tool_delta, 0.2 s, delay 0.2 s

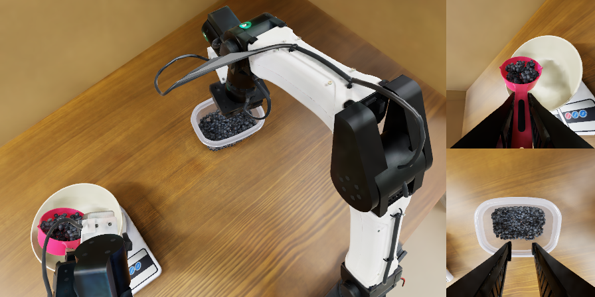R 23 630 391, -8 99 13, 90 2 44, 28. L -250 598 87, -62 59 51, 76 60 24, 19. Camera 745, 0 90 43, 100 0 0

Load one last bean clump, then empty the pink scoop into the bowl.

R500500500500500500501 L510496502512492549481
